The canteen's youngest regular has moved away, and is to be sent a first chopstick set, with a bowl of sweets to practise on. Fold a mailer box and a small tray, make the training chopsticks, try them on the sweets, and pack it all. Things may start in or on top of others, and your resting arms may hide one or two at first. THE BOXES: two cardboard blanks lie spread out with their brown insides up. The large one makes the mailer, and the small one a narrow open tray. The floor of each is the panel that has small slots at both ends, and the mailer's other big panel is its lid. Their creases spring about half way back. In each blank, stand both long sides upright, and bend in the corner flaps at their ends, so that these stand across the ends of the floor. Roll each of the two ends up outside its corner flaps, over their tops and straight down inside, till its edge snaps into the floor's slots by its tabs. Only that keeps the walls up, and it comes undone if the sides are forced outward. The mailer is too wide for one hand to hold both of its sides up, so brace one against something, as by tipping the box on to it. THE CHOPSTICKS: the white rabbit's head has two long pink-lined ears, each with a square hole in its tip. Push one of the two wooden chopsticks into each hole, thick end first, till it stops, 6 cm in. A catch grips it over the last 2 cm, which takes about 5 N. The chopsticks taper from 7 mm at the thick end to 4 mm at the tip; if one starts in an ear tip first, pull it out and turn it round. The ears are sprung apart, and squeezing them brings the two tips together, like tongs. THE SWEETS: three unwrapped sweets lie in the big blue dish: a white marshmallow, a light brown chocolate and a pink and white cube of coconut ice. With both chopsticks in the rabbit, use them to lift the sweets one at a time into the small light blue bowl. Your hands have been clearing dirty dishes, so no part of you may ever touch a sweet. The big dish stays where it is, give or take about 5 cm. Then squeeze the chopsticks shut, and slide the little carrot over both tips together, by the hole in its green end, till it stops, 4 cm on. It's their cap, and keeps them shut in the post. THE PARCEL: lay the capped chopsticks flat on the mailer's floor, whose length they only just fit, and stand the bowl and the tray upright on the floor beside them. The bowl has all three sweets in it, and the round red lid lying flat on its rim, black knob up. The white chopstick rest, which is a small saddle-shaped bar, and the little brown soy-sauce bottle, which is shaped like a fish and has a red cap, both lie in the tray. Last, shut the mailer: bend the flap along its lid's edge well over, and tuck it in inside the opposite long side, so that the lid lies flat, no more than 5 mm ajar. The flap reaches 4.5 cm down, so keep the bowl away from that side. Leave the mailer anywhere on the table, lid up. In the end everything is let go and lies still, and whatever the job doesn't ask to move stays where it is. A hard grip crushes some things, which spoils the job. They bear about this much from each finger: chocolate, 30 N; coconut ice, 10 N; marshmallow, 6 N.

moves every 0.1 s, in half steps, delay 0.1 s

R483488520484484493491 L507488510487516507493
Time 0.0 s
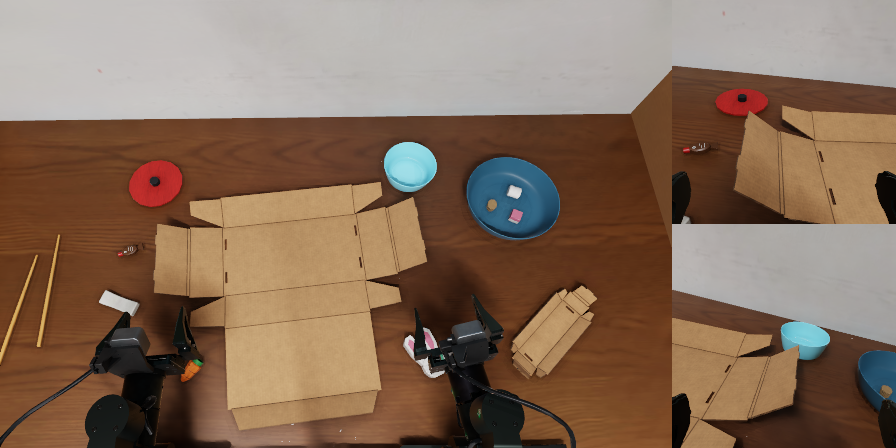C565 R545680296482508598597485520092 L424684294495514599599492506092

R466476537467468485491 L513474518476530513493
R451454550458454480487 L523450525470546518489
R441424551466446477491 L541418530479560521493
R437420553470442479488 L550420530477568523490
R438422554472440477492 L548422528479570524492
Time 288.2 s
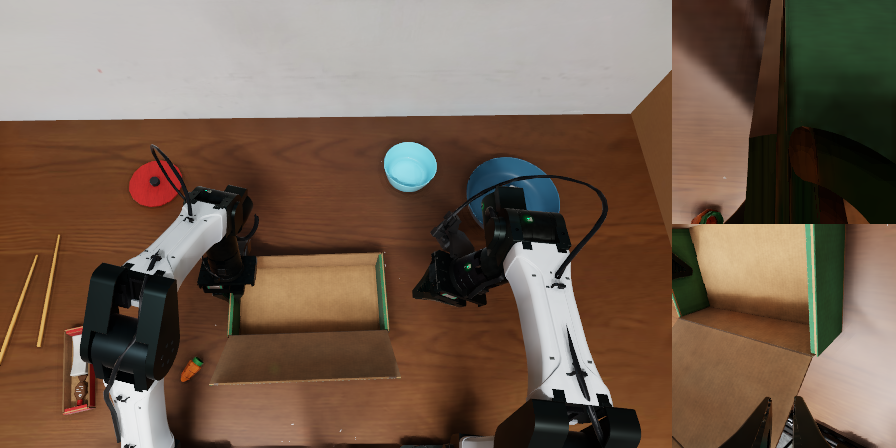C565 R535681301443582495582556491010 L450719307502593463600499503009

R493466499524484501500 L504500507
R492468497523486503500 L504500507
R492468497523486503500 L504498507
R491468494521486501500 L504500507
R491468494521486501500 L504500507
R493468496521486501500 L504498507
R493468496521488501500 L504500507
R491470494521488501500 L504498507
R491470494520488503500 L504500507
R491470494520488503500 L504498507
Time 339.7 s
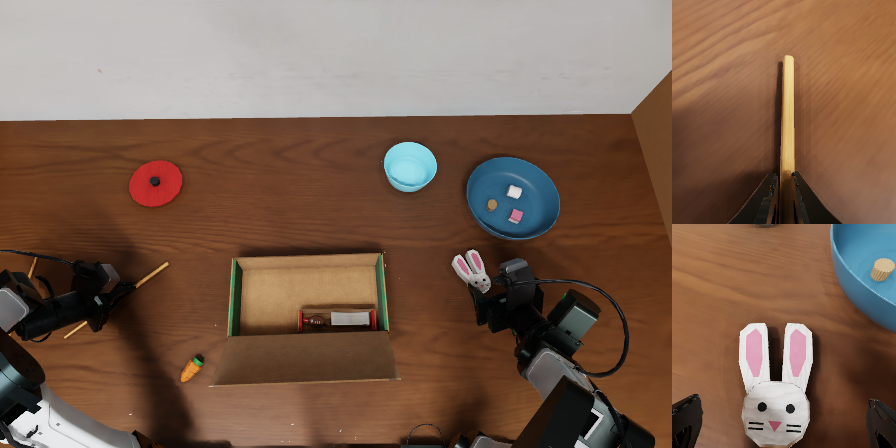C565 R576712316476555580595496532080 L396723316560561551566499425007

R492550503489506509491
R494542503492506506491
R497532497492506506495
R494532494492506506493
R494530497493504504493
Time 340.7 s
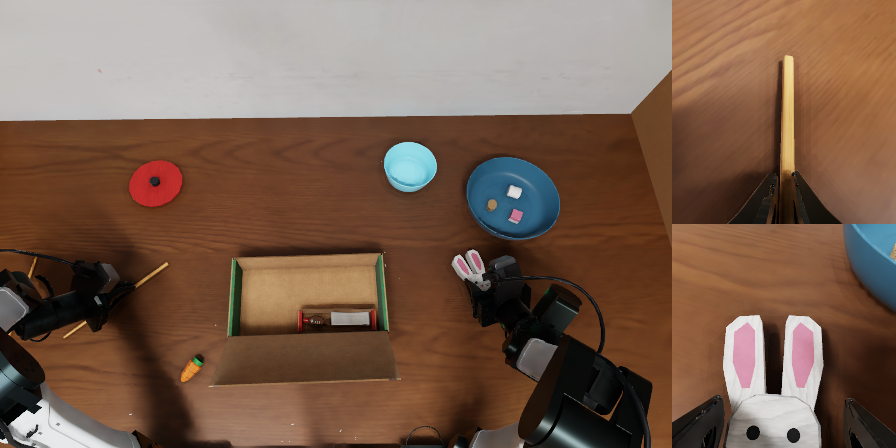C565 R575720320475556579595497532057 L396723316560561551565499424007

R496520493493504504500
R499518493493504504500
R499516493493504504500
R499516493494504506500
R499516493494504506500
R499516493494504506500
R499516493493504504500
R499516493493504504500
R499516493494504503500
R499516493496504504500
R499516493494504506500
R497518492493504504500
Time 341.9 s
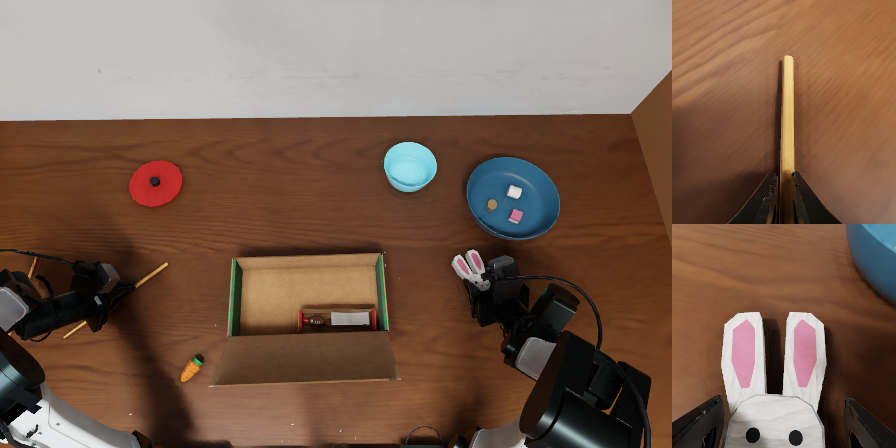C565 R574721320476556579595497531057 L395723316560562551565499424007

R496518490493504504500
R497518492493504504500
R496518490493504504500
R496518490493504504500
R496518490493504504500
R496516493494504506500
R496516493494504506500
R497514494494502506500
R497512494494502503500
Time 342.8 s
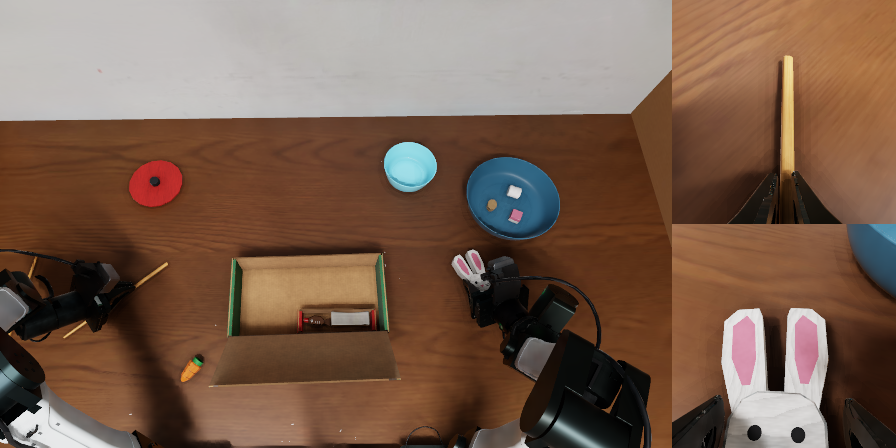C565 R574722320476557579595498531057 L395723316560562551565499424007

R497512494
R497512494
R497512494
R497516492
R496520490
R497516492496502504500
R499508496
R500504497
R500504497
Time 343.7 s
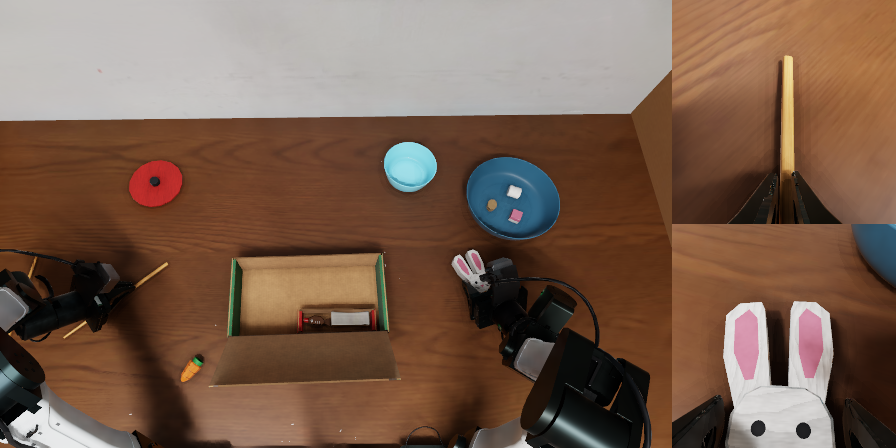C565 R574723320476557578595499530057 L395723316560562551565499424007

R500504497
R501504499
R500504497
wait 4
R501502499499502501460
R501502499499502501460
R500502500499500499460
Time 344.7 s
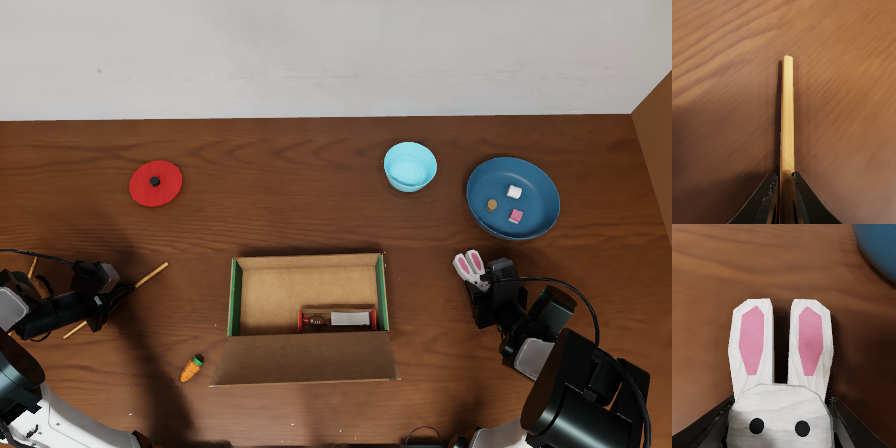C565 R574723319475558578595500530043 L395723316560562551565499424007

R500502500499500499460
R501502499499500499460
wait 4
R501488501 L500486500
R501474501 L500472500
R503454503 L500450500
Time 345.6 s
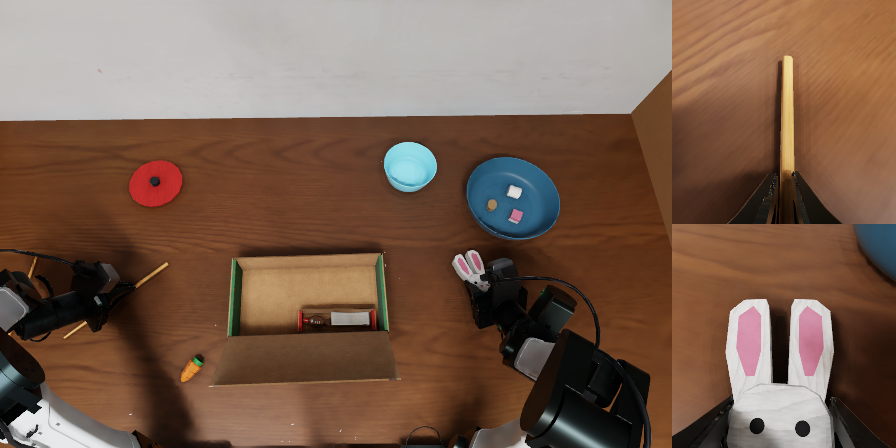C565 R573723319475559577595502530043 L396722316560562551565498424007

R506438508504500496490 L497430503
R509416517510500493490 L497408508507500507494
R510398524516500490490 L501400513509502508494
R485388524517482491490 L547400518507514507494
R459388519516466493490 L591404525506528506494
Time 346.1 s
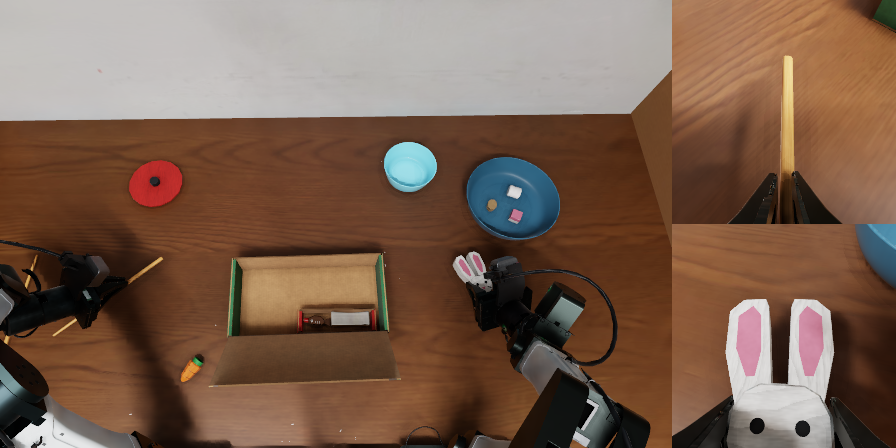C565 R572714316473563573595506529044 L397710315562562549564496424007

R435396517521452493490 L627412522506538506494
R422400516525444491490 L634420518507540504494
R412410512525440494490 L639432502506540503494
R411416510525438494490 L641438494506540503494
R412420509527438496490 L644446480504540501494
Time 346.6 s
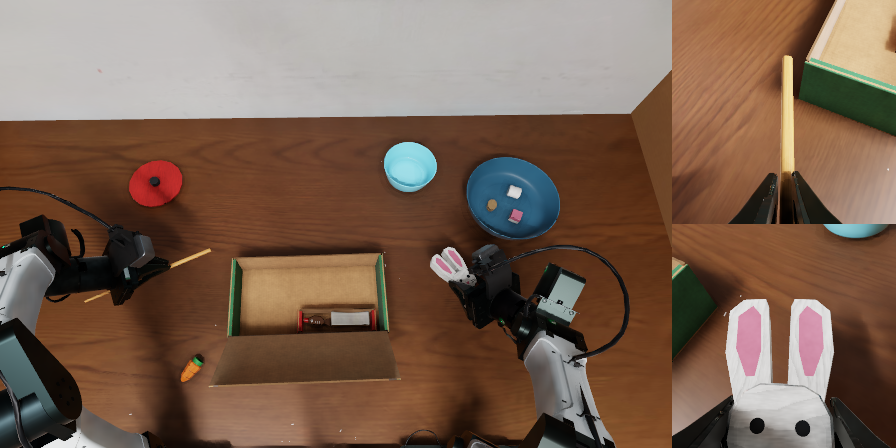C565 R557702314453563561584509554044 L425697318573562529539498408007

R412424509528438497490 L644452468504540501494
R411434507527440498490 L641468451503540500494
R410442506525440500490 L638482437500542497494
R411456505521440501490 L589494447497526497494
R412464503520440503490 L539498466497510497494
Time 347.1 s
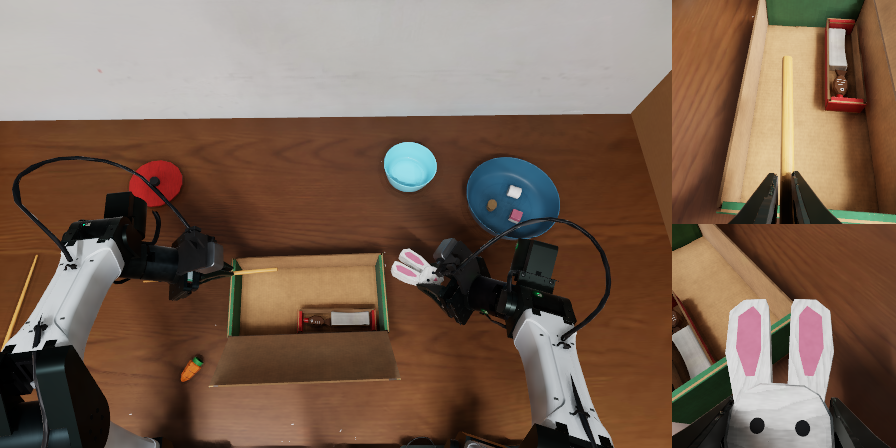C565 R539694311433561542557507582044 L456691312578562506507501400007

R411470505521442504490 L506496483
R409474503520442506490 L500494489
R411482502518442507490 L500494489
R411488502517442508490 L500494489
R411498502518444510490 L500494489
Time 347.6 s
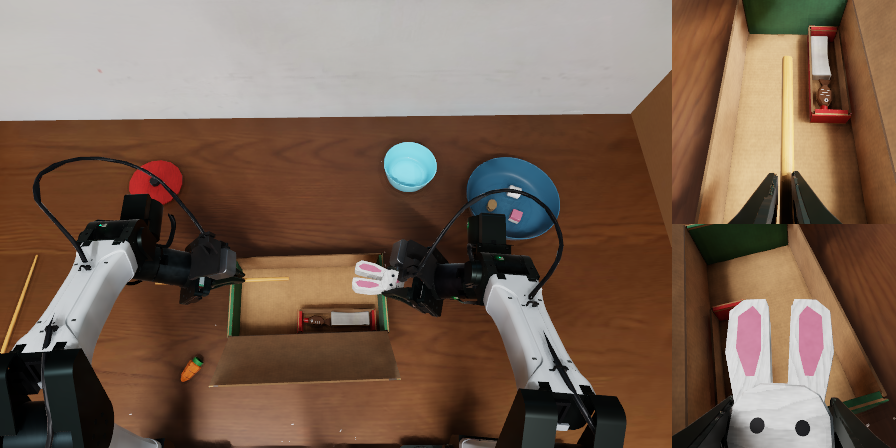C565 R521693309422561514523507597044 L459691310579562503504499400007

R408506502518444510490 L500494489
R438500506516460510490 L500494489
R466492511516478510490 L501494493
R486482514516490510490 L500496497
R490480516513496510490
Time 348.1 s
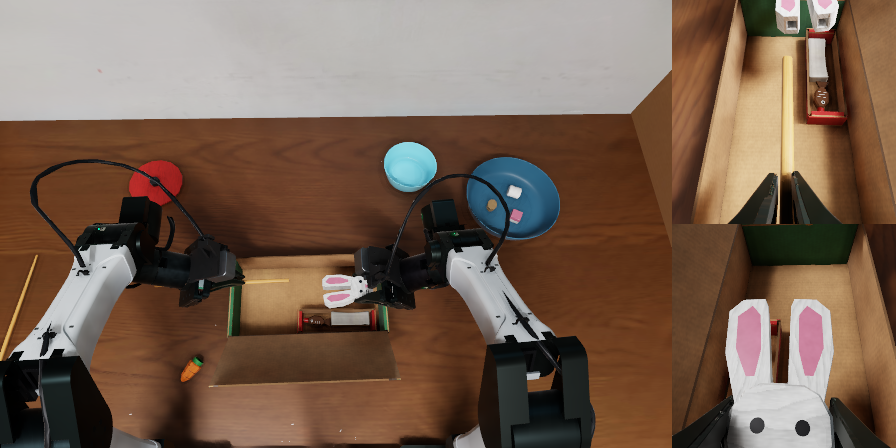C565 R509696307420560494496504600044 L459690309579561503504500400007

R490480516510496510490
R492480514509498508490
R492480514509498508490
R492482514509498508490
R492482514509498508490
R492482514509498508490
R492482514507498510490
R492480514507498510490
R493484513507498507490
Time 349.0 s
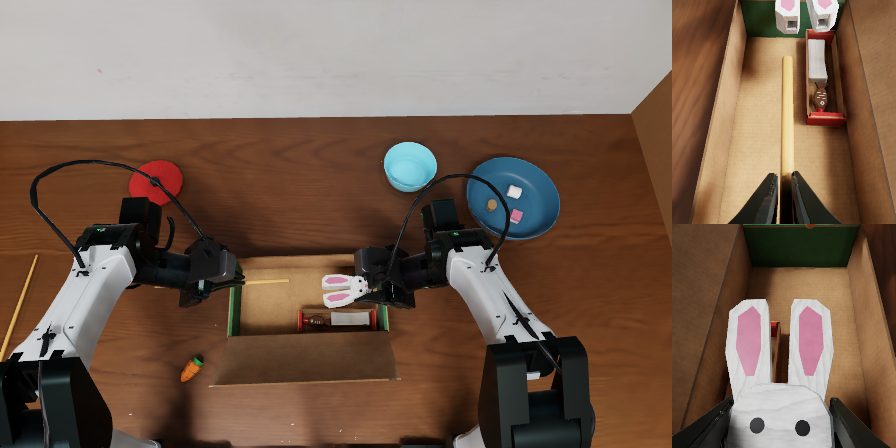C565 R509696307420559494495503600044 L459690308579561503505499400007

R494486511507498507490
R494488511506498506490
R494488511506498506490
R494488511506498506490
R493488510506498506490
R493488510506498506490
R494490509504500507490
R494490509504498507490
R494490509503498506490
R494490509504500504490
R494490511506500506490
R494490509503500506490
